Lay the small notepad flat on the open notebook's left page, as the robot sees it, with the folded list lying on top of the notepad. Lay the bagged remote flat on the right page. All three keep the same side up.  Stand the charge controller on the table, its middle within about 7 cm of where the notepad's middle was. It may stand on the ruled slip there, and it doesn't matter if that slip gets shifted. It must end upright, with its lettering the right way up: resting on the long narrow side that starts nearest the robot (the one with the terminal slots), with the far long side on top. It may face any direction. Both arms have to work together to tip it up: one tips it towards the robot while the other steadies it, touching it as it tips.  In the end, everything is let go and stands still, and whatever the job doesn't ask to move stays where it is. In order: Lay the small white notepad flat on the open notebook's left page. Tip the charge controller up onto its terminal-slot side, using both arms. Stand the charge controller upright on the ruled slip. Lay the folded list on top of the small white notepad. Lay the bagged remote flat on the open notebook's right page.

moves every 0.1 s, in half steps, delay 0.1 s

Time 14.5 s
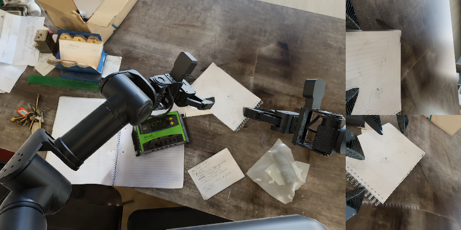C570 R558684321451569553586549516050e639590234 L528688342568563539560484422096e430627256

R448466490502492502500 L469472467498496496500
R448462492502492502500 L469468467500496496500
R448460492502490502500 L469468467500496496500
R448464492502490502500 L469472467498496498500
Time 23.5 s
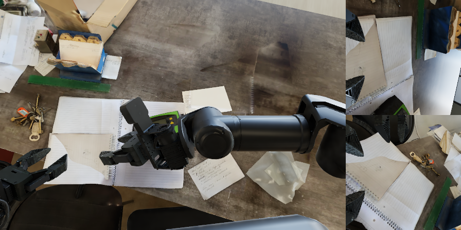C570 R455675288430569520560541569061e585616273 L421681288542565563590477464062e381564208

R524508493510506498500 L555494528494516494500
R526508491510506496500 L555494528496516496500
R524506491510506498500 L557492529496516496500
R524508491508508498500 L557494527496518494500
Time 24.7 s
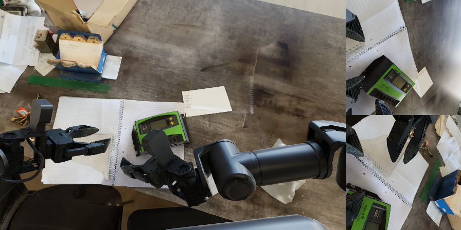C570 R470679286438564546571521567061e594622265 L453680300566567534570461440062e382591212

R524510491508506496500 L555492532496516494500
R524508493510508498500 L555488534498516494500
R523508489508506498500 L555492532496514496500
R527510489508506496500 L555494530496514496500
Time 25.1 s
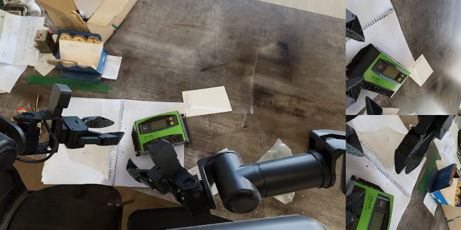C570 R475680285442562553575515565061e597624261 L463679305571566523561456434062e387605220

R524506493510506498500 L557492531496516494500
R525510489508506498500 L555494528494516494500
R526510491508508496500 L555496528494516496500
R524508491510506498500 L555496528494516496500
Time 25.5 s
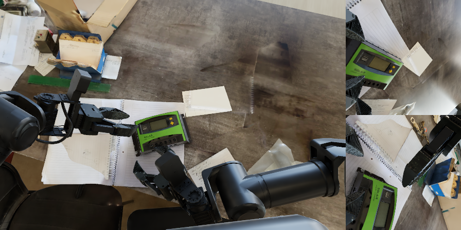C570 R480681284447559561578508562061e599626258 L474679309576564511551451430062e395613231

R520508491508506498500 L551496526496514496500
R520510493506506498500 L543498522496512496500
R514504495506504500500 L533498516496510498500
R512506497 L520500511
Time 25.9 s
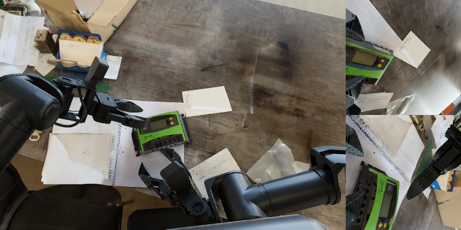C570 R484683283449555566581503559061e600628256 L483678313578562501543447427062e402615241

R508506496502502498500 L516500509500504500500
R508502498 L516502507498504498500
R506502496502502500500 L518502507498504498500
R506502498 L514502507498504500500
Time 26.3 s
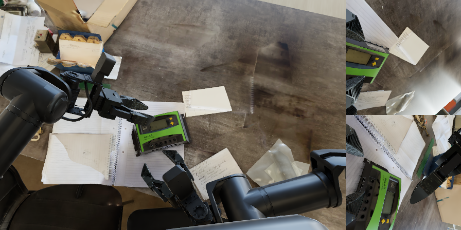C570 R485683283450554568581502558061e600628255 L486678315579561499541446426062e404616244

R506504498502502500500 L514502507
R508502500 L512502507498504500500
R506502498502502498500 L512502505
R506502498 L512502507500504500500
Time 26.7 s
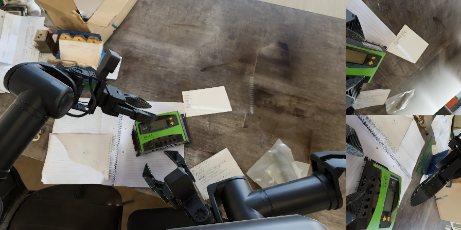C570 R487683283452553569582500557061e601629254 L488678316579561496539445426062e406616247

R500500496 L508502504
L504502502
hold
hold
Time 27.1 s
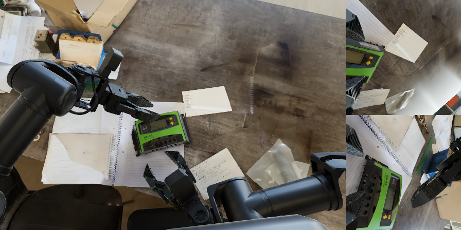C570 R487684283452553569582500557061e600629254 L489678316579561495538445425062e408616248

hold
R500516506 L504524498
R499528512 L504540496
R500526510 L504538490
R496518508 L502530490
R496516508 L502526490
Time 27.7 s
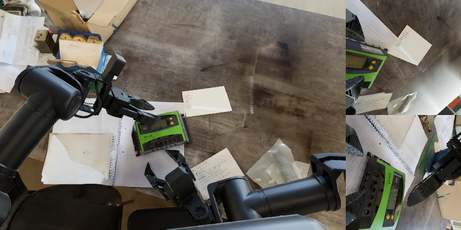C570 R487689285452554569582500557061e600630253 L490685315579561495538445425062e409618248

R496512508 L502528490
R496508508 L502520492
R496504510 L502514490
R496504510 L502510490
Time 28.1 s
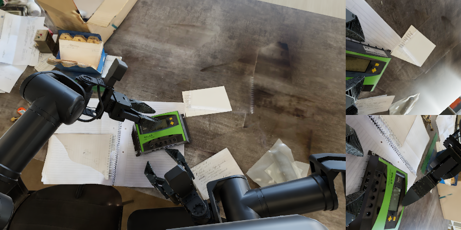C570 R486691286452554569582499557061e599630253 L490688314579561495538445425062e409620247

R495502512 L502508490
R496500510 L500506492
R495498512 L500504490
R493498514 L501502488
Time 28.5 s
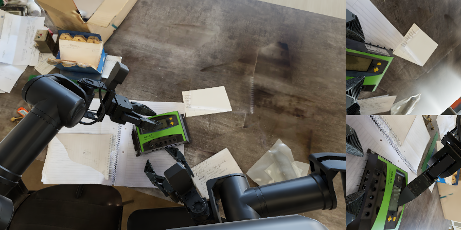C570 R486692287452554569582500557061e599630253 L491689312579561495538445425062e409620246

R493496514 L500500490
R495494512 L500500494
R497492512 L502500494
R497492512 L502500494
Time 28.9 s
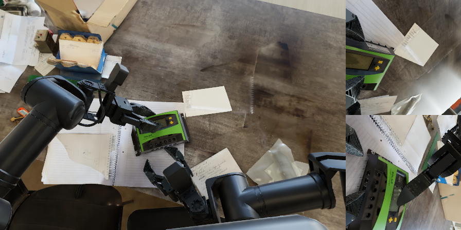C570 R486692288452555569582500558062e599630253 L491689312579561496538446425063e408620245

R497492512 L502500494
R497492512 L502500494
R497492512 L502500494
R498492510 L502500494
R500494510 L502500494
R500494510 L502500494
R500494510 L502500494
R500494510 L504500494
R500494510 L504500494
R500494510 L504500494
R500494510 L504500494
R500494510 L504500494
R500494510 L504500494
R500494510 L504500492
R499494512 L504500490
R499494512 L505498486
R499492512 L507494484500502498500
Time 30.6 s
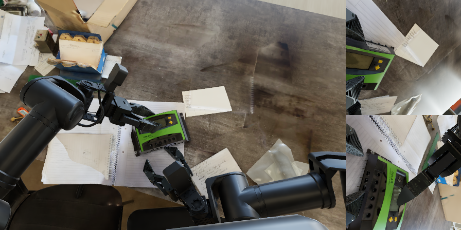C570 R485692288451555568582500558062e599630254 L490689312579562497539447425064e407620244

R500492508 L509486482504504498500
R502492506 L511482480506504498500
R502490500 L513474475508506498500
R502490496 L513470471510506498500
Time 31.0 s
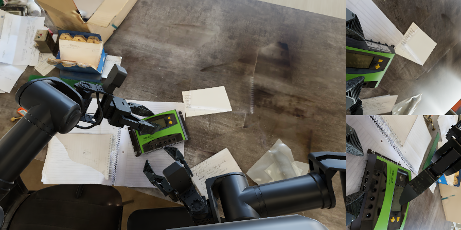C570 R486692286452555568582500558062e599630253 L490685310578563500538452421064e404619240

R504494494 L516466465514506499500
R504496492 L516466461514508499500
R504496490 L514470457514508501500
R504496492 L512476458514506501500
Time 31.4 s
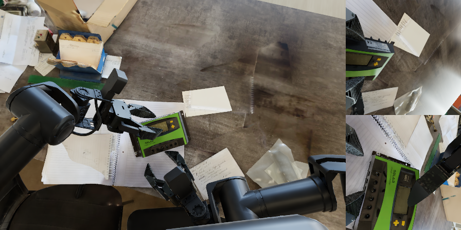C570 R486693284452555568582500558062e599631252 L492679305577563504536462415064e399616235

R504498490 L514478455514508501500
R502500490 L512480452516508503500
R502502490 L512482451516506503500
R502506490 L512486449516506503500
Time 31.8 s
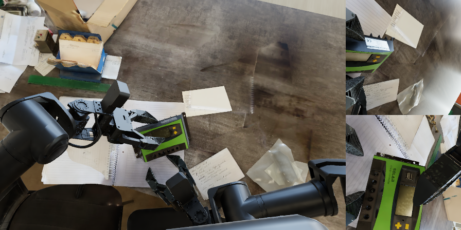C570 R487694281452554569582500558062e600632250 L494674298576564510533473410064e394613229

R502508490 L512492451512506503500
R500508492 L510496456510506502500
R505504472 L508500466508504502500
R508500450 L503504474504504502500
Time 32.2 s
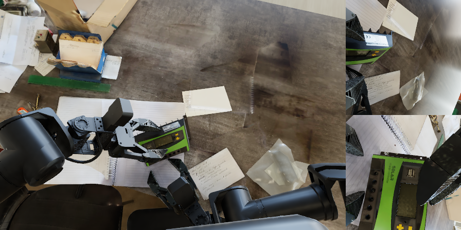C570 R489696277452553570582499557062e600633248 L496671290576564513530482406064e390609223

R506500462 L503506472508504502500
R503504482 L504508466512502505500
R502500498 L504510460512504505500
R502498500 L504512462512504505500
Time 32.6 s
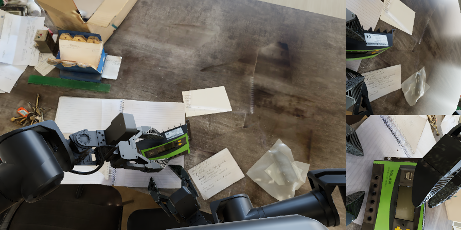C570 R489695274451553569582500557062e600634247 L498671284576564515528489405063e388607220

R502498500 L504514466514504505500
R502498500 L506512466514504505500
R502498502 L503510474510502502500
L501508480506502502500
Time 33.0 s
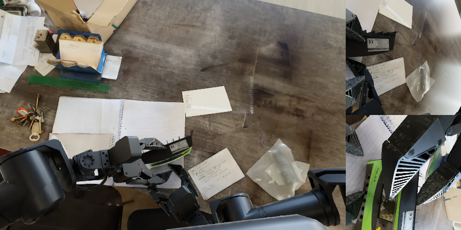C570 R489695275451553569582500557062e601633247 L499673277575564519525498403063e386604216

R506494490 L496492492
R509490478 L494478498
R509476468500500500523 L471470511
R510464460498500500523 L451472514
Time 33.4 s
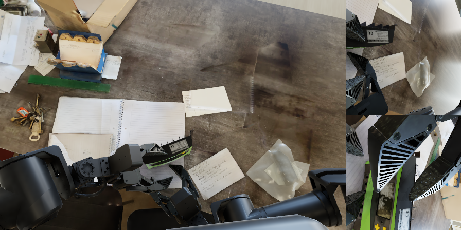C570 R490691273452552570582499557067e602633247 L498670275575564518525498403063e385600215

R508452466498500500518 L441478511
R505472480498498500507 L464490508
R500494492 L484498509
R502506494 L496498508
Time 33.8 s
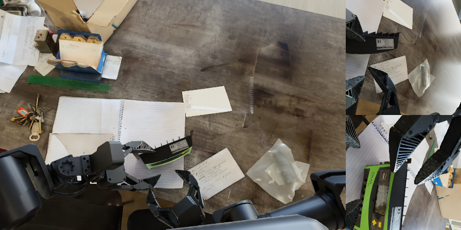C570 R490685269452552570582500557085e603632247 L491667275574564518525499403063e382592212

R502504494 L496500508
R502504494 L498498508
R502504494e504504490 L496498508
R502506492e502504490 L496498508
R502506492 L498498508
R502504492 L498498508
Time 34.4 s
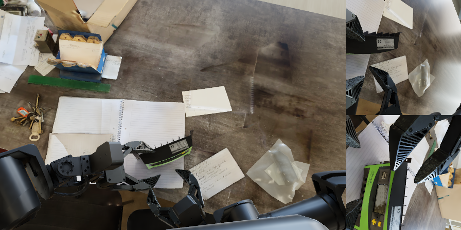C570 R490685269451552570582500557085e604632246 L491667275574564518525499403063e382591212

R502504492 L498498508
R502504492 L498498508
R500504492 L498498508
R502504492 L498498508
R502504494 L498500508
R502504494 L498500506
R500504494 L500498504
R500504494 L500498504
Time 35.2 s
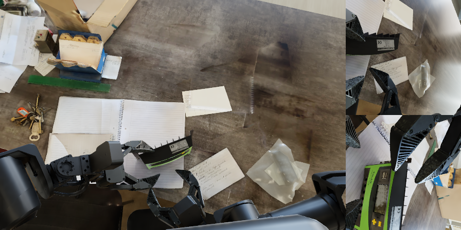C570 R491685269452553570582500557085e604632246 L491667276574564519525500403063e382591212

R500504496
R500504496
R500504496
R500504496
R500502496
R500502496
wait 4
R498476500500486498500 L478498501
R498452500498470496500 L454498504
R501436512502466496500 L440502503
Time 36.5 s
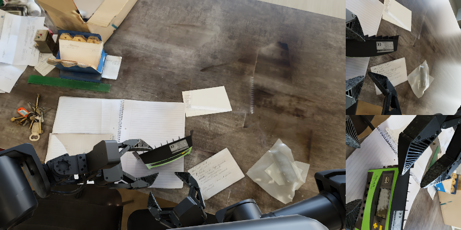C570 R490682266445555562575501566085e607628249 L487666277575564520525501403063e381587211

R505436518504466494500 L440502501
R505444520502466494500 L440502499
R505448530502466496500 L440502501
R508460538504466496500 L442502501498498502504
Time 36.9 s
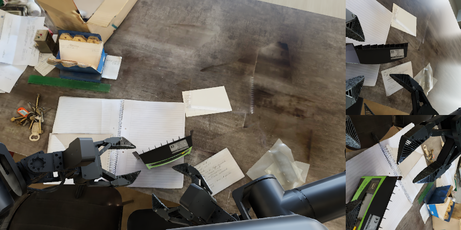C570 R490672267432558544554500584085e615613257 L475665278575564519525500403063e380577209

R510470542506468494500 L442500501
R510478544504468494500 L442500499498500500505
R508482544502468496500 L440500501
R512488551504468494500 L440502503
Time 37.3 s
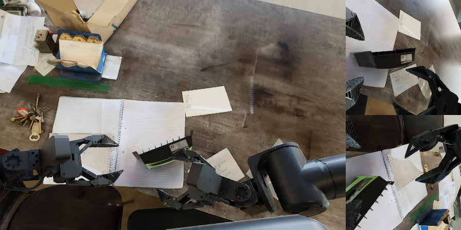C570 R491668271424560524530500595085e620601261 L464664278575564519525500403067e380571207

R510494548504468494500 L440500503
R510494548504468494500 L442498503
R510496544504468494500 L442498503
R506494544504468496500 L442498503
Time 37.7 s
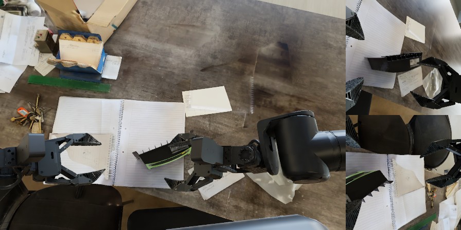C570 R493669278423563504505499600085e620593264 L453664279575564519525500403068e381567206

R504494542502466496500 L440498505
R503502532502466494500 L440498505500498502505
R501508524502468494500 L442498505500498502505
R499512516500466496500 L442498503498498500505
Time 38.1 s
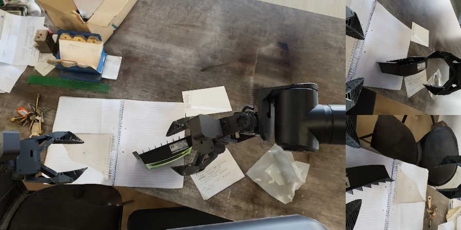C570 R494669282426566484479499598085e616590269 L441663280574564519525500403071e381565205

R499512518500466496500 L442498503
R499526514500480496495 L442498505
R496540510502496498495 L442496505
R498544498500500500484 L444496505
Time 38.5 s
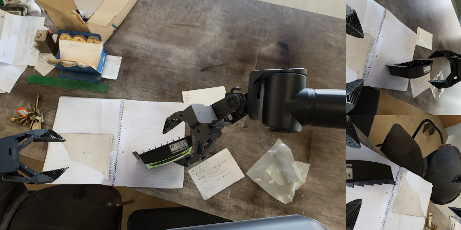C570 R494675285431567474464499593081e610591273 L428662281574564519525499403074e381566205

R498538496498500500486 L444498505
R500518498500500500460 L444498505
R498500498500500500460 L444498505
R498490500500500500460 L444496505502500502505
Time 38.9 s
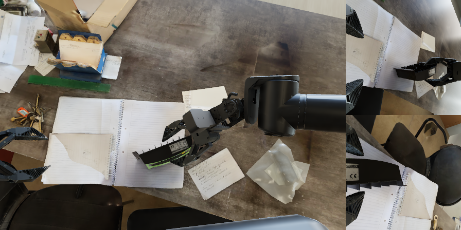C570 R494679284431567473464500593051e609593273 L418661282574564519525499403074e381568205

R498488502500500500460 L444496505502500500505
R498484502500500500460 L448496506500498500506
R496480504502500502460 L456500504
R496478504 L466498504
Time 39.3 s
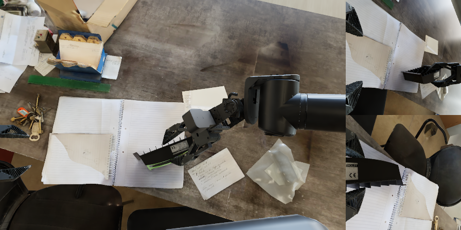C570 R495678284432568473464501593051e610593273 L407661282574565519526500403080e380571206

R496472506 L474498503
R494468508 L480496503
R494468508 L484496503
R494472506 L486498503
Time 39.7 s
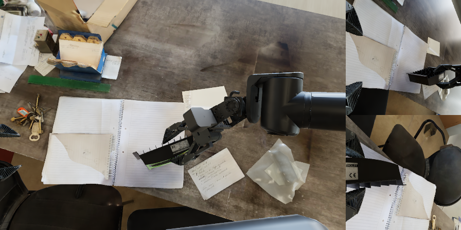C570 R495674284431568473464501593051e611591273 L403660283574565519526500403080e380573206

R494476506 L488498501
R494478506 L490498502
R496478506 L492498502
R496476506 L492498502
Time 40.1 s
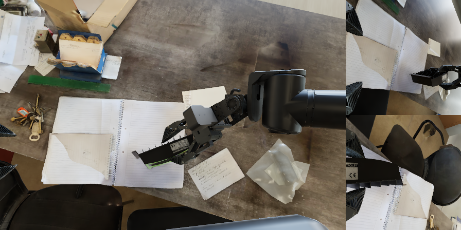C570 R494672284431568473464501593051e611590273 L400660283574565519526500403080e380574206

R496478506 L492498502
R494484504 L496498502
R496488504
R494490504
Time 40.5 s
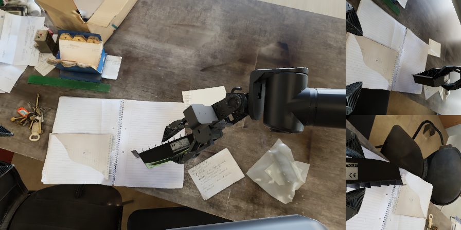C570 R494670284431568473464500593051e611589272 L399660283574564520526500403080e380575207

R494490506
R494490506
R494490504
R494488504
R494488504
R494490504
R494490504
R494490504
R494490504
R494490504
R496490504
R496494502
R498496502
hold
